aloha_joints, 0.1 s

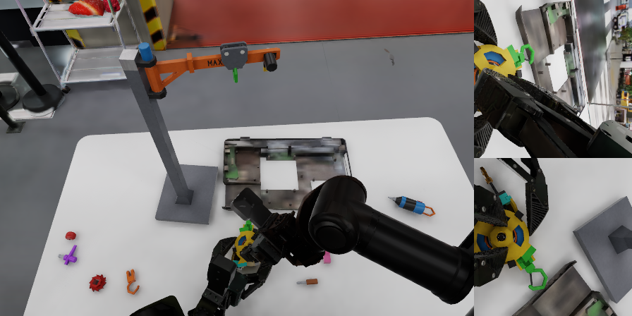R joints -53 -30 65 -102 -80 67 -28, 427 7 51, 28 35 -89, 78 -63 0, 28. L joints -13 37 -61 -106 38 8 31, 437 3 28, 81 -42 -41, -45 -89 1, 81. Camera 144 -2 845, 56 5 -82, 1 -100 -5
[-0.235, 0.653, -1.065, -1.852, 0.657, 0.140, 0.548, 0.85, -0.925, -0.523, 1.135, -1.781, -1.400, 1.171, -0.490, 0.30]

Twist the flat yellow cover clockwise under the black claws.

[-0.236, 0.652, -1.065, -1.851, 0.657, 0.140, 0.548, 1.00, -0.924, -0.523, 1.136, -1.777, -1.398, 1.169, -0.488, 0.00]
